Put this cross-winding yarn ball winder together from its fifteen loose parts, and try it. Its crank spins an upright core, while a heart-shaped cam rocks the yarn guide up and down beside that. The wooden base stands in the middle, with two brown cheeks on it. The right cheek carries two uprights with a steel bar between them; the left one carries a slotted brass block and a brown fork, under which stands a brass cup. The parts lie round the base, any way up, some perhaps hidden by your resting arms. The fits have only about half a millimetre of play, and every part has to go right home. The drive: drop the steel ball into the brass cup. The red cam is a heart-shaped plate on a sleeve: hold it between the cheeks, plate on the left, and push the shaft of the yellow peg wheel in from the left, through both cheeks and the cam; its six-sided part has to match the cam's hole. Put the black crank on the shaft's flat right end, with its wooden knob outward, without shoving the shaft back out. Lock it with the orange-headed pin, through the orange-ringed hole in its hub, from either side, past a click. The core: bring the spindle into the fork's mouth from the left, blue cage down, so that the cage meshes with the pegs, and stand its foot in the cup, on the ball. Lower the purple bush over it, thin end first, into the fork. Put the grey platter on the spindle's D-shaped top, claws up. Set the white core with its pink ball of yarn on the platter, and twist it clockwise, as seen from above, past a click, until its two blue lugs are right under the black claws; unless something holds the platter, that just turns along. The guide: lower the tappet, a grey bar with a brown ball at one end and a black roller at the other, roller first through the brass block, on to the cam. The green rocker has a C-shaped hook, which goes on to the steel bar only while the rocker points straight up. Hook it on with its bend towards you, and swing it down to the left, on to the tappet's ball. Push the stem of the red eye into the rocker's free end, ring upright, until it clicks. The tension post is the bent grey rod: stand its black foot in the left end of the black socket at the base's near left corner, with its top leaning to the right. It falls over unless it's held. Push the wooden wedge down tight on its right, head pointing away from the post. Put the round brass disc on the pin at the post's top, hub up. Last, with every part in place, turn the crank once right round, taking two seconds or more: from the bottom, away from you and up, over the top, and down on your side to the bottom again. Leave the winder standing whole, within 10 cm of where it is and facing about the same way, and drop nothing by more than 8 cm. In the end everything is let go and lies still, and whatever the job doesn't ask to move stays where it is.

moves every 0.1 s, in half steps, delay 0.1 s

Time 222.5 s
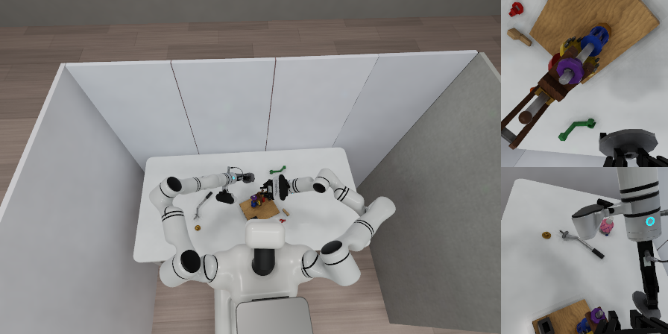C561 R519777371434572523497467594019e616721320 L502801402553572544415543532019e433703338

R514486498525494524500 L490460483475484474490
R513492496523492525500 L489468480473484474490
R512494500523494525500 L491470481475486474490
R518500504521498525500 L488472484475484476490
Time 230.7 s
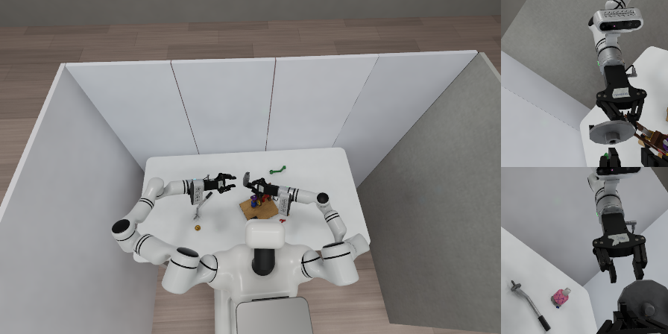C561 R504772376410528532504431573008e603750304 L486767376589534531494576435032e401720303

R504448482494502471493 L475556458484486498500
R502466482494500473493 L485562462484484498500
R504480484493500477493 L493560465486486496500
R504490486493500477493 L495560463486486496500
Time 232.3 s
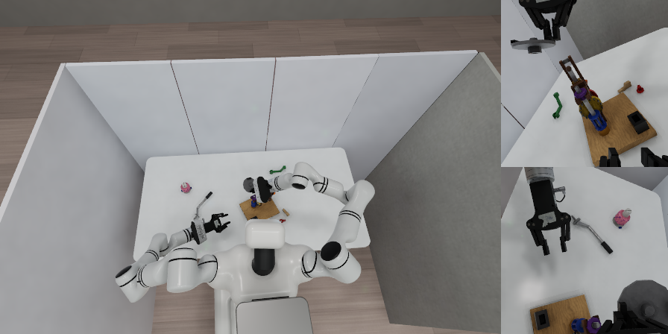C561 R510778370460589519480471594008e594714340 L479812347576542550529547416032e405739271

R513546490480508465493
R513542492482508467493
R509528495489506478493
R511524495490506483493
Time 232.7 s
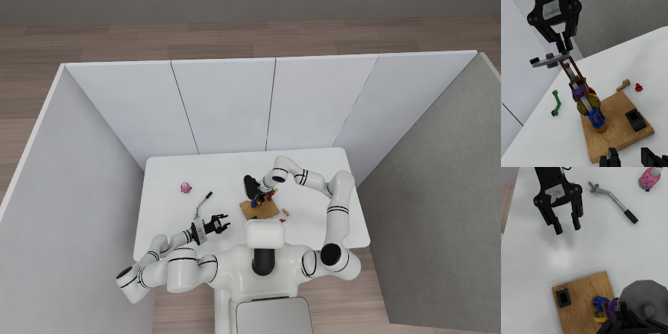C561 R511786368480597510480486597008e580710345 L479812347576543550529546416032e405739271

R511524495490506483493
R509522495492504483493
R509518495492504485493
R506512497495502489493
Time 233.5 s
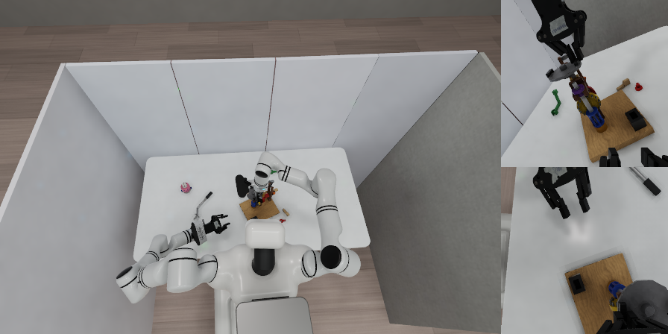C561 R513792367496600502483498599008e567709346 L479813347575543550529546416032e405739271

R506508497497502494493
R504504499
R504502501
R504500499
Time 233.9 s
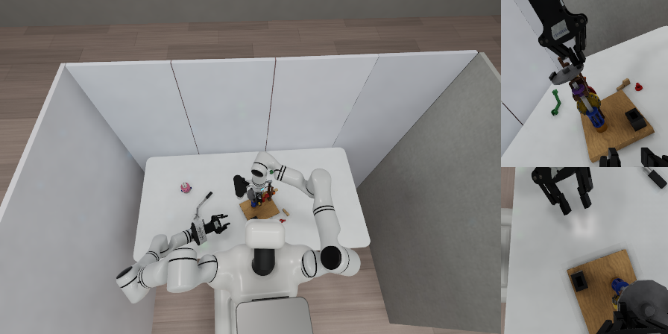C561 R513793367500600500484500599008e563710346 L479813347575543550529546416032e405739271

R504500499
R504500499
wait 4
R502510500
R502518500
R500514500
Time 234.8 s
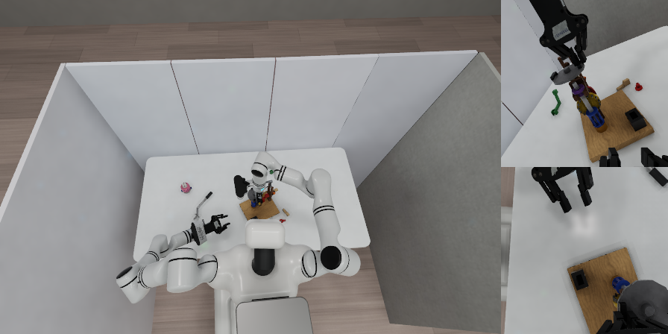C561 R514794366501600500484500599008e563710346 L479813347575543550529546416032e405739271

R498512500
R498512500
R498514500
R498514500
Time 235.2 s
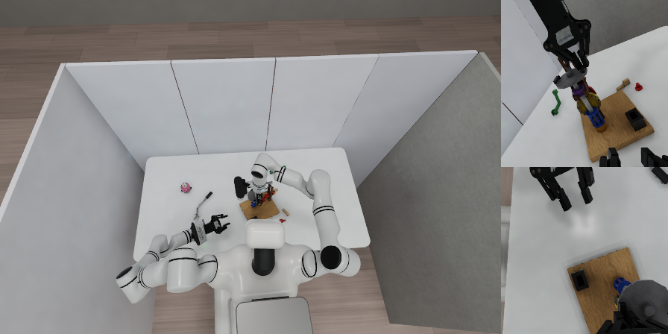C561 R514797366501600500484500599008e563711346 L479813347575543550529546416032e405739271

R500516500
R500518500
R500514502
R500506500
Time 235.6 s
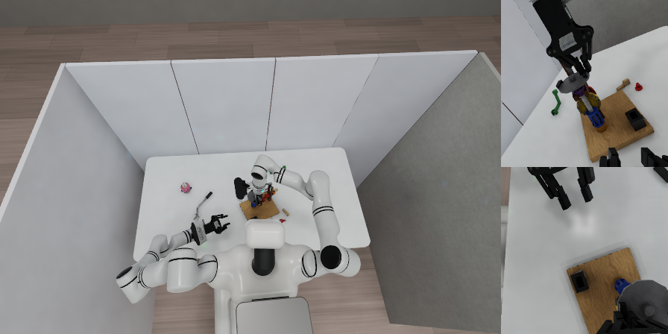C561 R514799366500600500484500599008e563713346 L479813347575543550529546416032e405739271

hold
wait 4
R500502500500500502514
R500502500500500502513
R498500500500500500510
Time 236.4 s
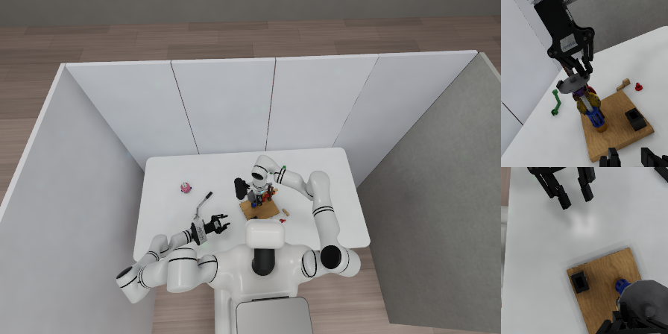C561 R514800366500600499484501599018e563713345 L479813347575543550529546416032e405739271

R498498502
hold
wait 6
R500486500
R500470502
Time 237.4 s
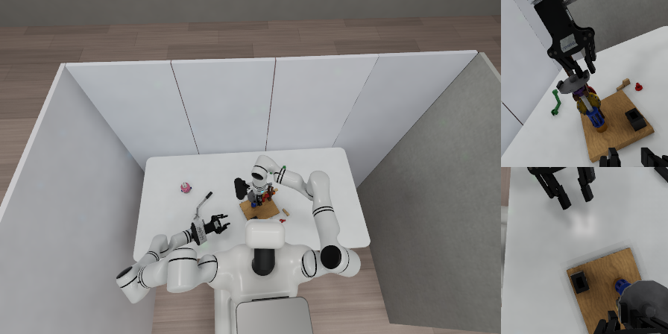C561 R514799366500600500484500599020e563713346 L479813347575543550529546416032e405739271

R500456502
R500454500
R499450510504506503500
R500448518505512505500
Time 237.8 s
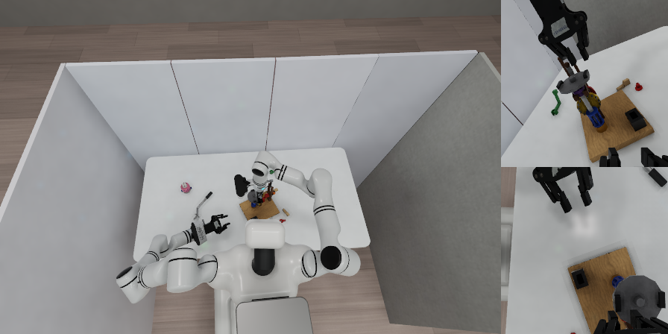C561 R514791367500600500485500599020e564709346 L479813347575543550529546416032e405739271

R504470533507520509512
R504494545509526511512
R507506553508532513507
R505506555510536513500
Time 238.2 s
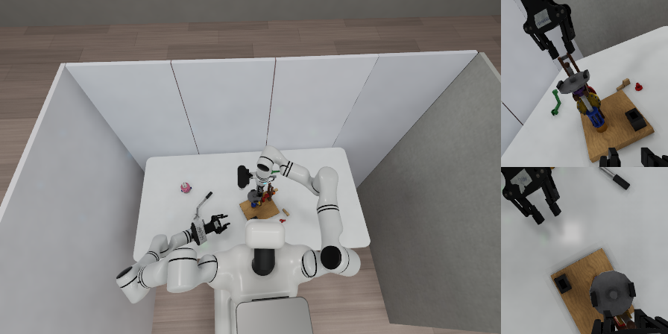C561 R515787376493600507504494600031e569707347 L479813347575543550529546416032e405739271

R508508558510536513500
R507508553510534515500
R511508554510536515500
R511510552510534515500
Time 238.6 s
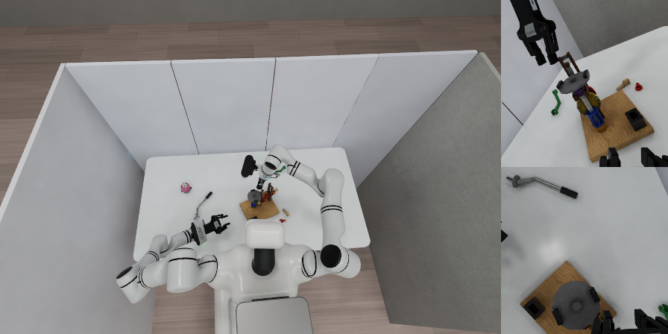C561 R517788388486597518532488594031e575710346 L479813347575543550529546416032e405739271

R515512552510534515500
R519514551510534515500
R524518550510534515500
R526520548510532517500e532538484
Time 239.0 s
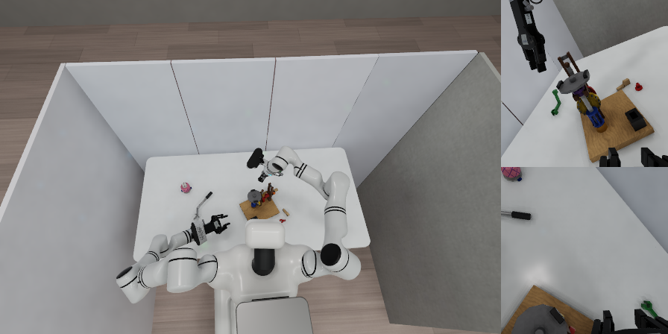C561 R521791399482594530557485581031e581715344 L479813347575543550529546416032e405739271

R528522546512532518500e533542480
R527526542509534519500
R527526536509532519500
R533528537509532519500
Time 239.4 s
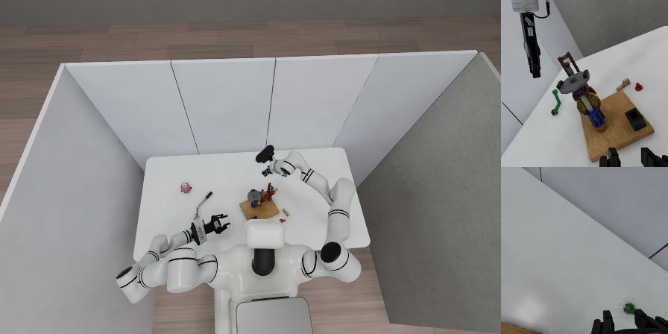C561 R527795409480589541574487565031e586721341 L479813347575543550529546416032e405739271

R534530531509530521500
R534532529509530523500
R537536523509530523500
R540536519509530523500
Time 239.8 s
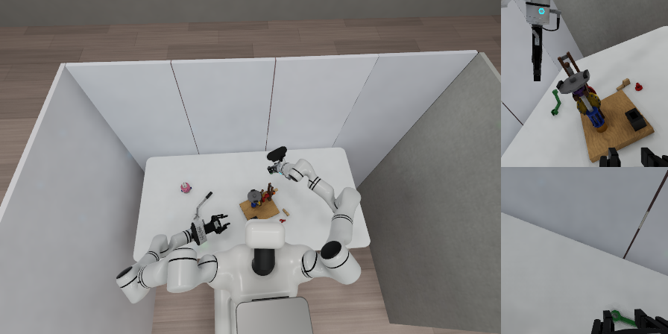C561 R536801417478582553589495545031e593730335 L479813347575543550529546416032e405739271

R539544509509528525500
R540548503508528527500
R537558493506526529500
R536562489506526529500
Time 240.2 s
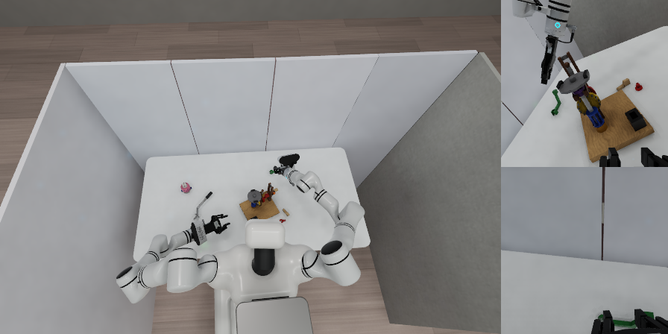C561 R545811419475572565596512525031e597741323 L479813347575543550529546416032e405739271

R526544489504516519500
R518538488502512516500
R513534490504512519500
R520544485500514516500
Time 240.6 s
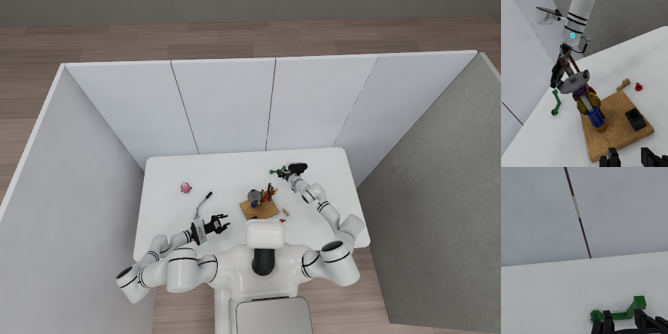C561 R550820417473567569596524515031e597749315 L479813347575543550529546416032e405739271

R517532490502510514500
R509520493503506508500
R509520491499504504500
R503516492501504508500
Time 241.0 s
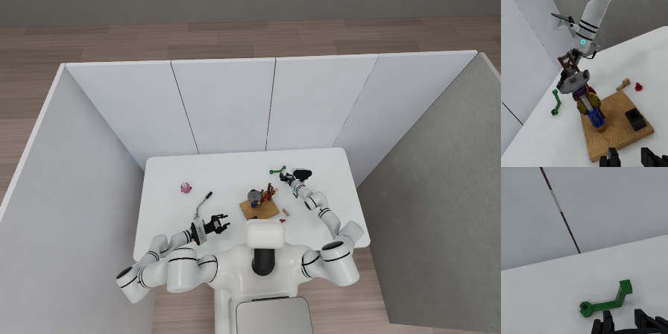C561 R553824416472564571595530510031e597751311 L479813347575543550529546416032e405739271

R507516493501504506500
R507518491499504506500
R503514494499504506500
R505516493499504504500
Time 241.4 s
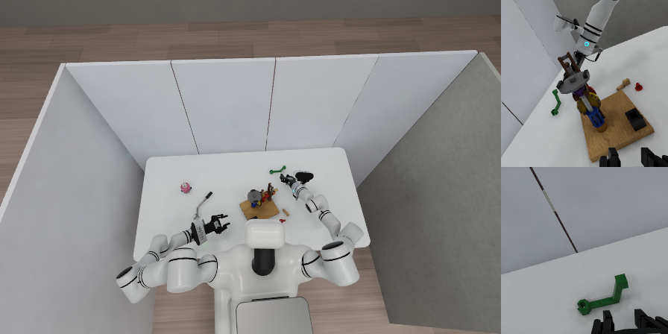C561 R554827415471562573594535507031e597752309 L479813347575543550529546416032e405739271

R505514493501504504500
R503510496
R500506498
hold
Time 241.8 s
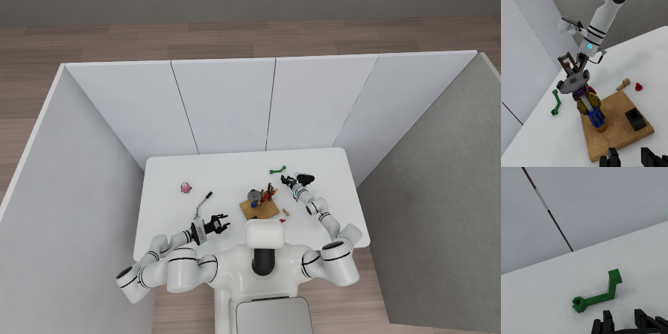C561 R555829414472561574593536506031e596753308 L479813347575543550529546416032e405739271

Re505494505
Re505494505
hold
hold
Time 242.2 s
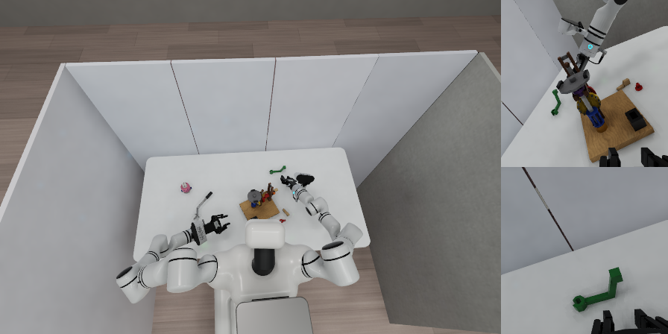C561 R555829414471561574593536506031e596753309 L479813347575543550529546416032e405739271

hold
hold
hold
hold
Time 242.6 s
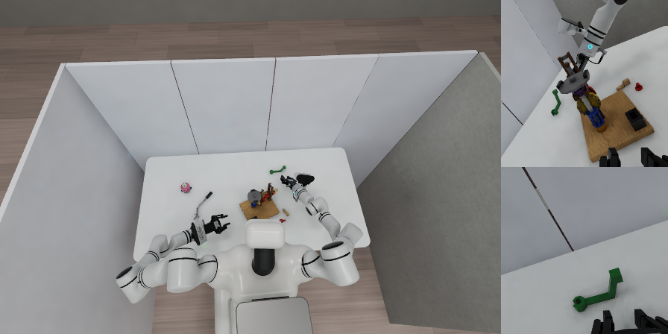C561 R555829414471561574593536506031e596752309 L479813347575543550529546416032e405739271

hold
R501494520
R502488543
R504490533
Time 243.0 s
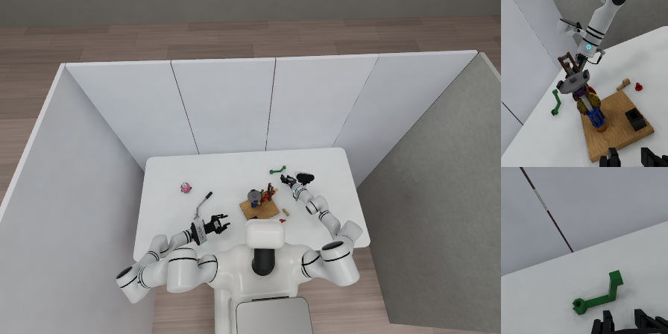C561 R554828418471561574593537505031e596750313 L479813347575543550529546416032e405739271

R500504526
R497516526
R492512529
R496510518
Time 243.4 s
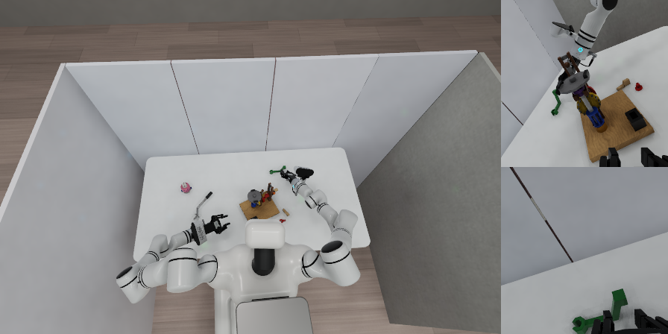C561 R554829423471561574593537505031e593747320 L479813347575543550529546416032e405739271

R494510511
R495512509
R493512509
R495508505
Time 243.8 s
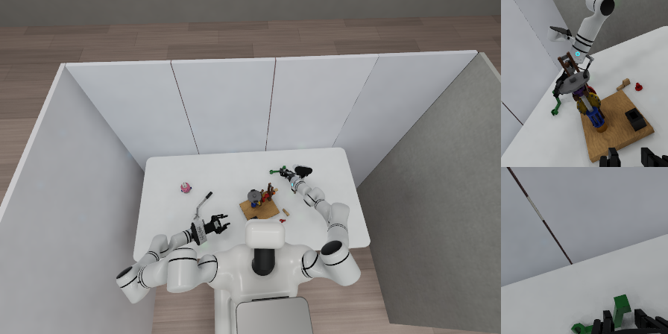C561 R554830426471561574593537505031e588744326 L479813347575543550529546416032e405739271

R495508505
R493510507
R493510509
R493510505
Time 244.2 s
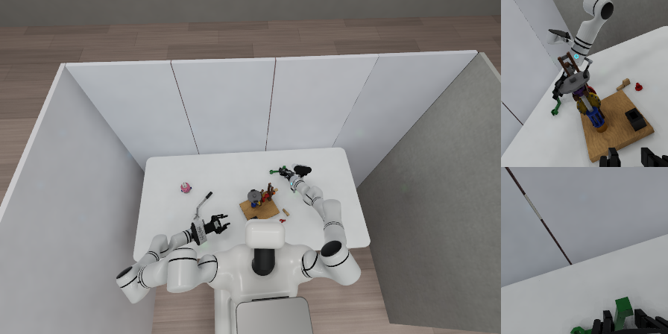C561 R553832428471561574592538505031e583743329 L479813347575543550529546416032e405739271

R498506502
R498504498
R498502498498500500469
R496502497498500500469
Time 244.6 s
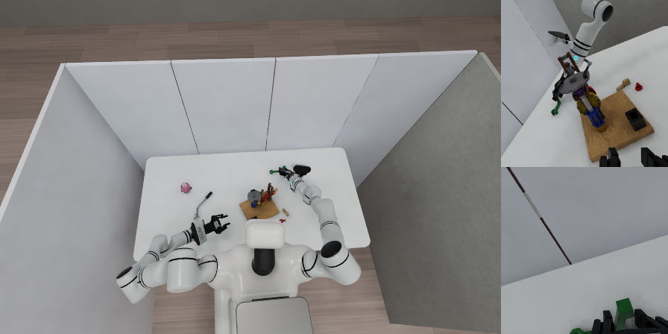C561 R553833429472561574593536506018e579744329 L479813347575543550529546416032e405739271

R496500499500500500482
R498500500500500500491
R498502498498500502491
R500502498500500500491
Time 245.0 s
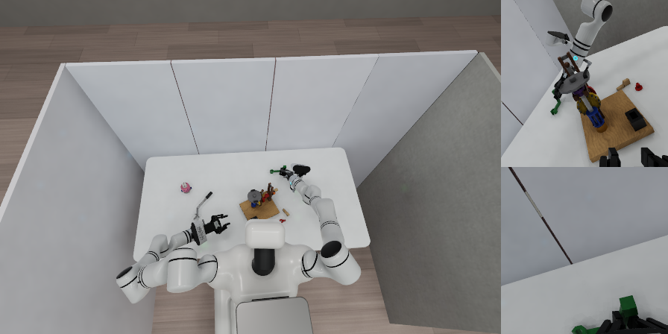C561 R552833429471562573593537505010e579743330 L479813347575543550529546416032e405739271

hold
hold
hold
hold
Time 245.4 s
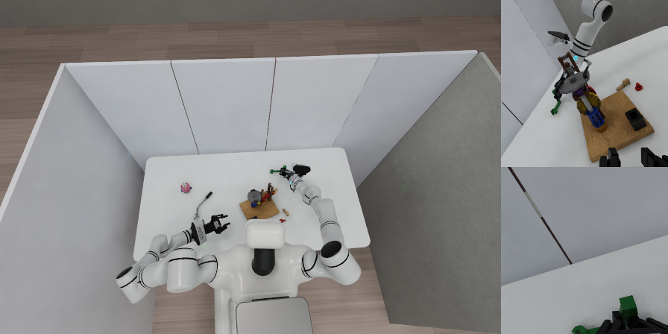C561 R553833429472561574593536506010e579743329 L479813347575543550529546416032e405739271

hold
hold
R498490500
R500480500
R502460502
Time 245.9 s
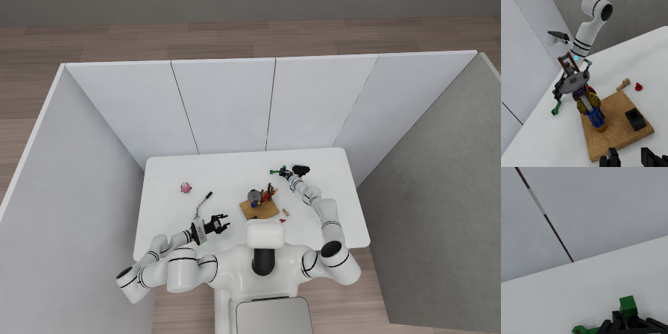C561 R552831428472562573594535507010e584743328 L479813347575543550529546416032e405739271

R504448503
R496434497508498503491
R495430491517494494491
R496436483523492491491
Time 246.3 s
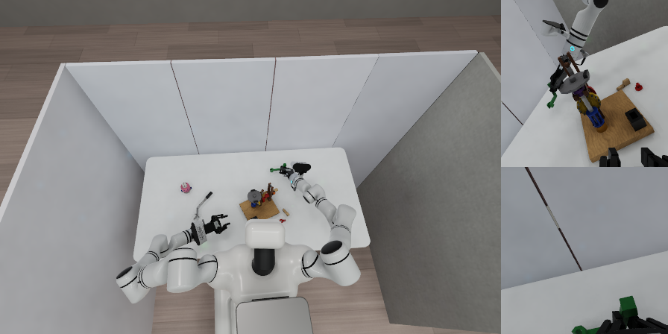C561 R552821426471559576595529513010e593746320 L479813347575543550529546416032e405739271

R491442479526488489491e515538431
R489448474528486486491
R489448474528486486491
R489450474528486486491
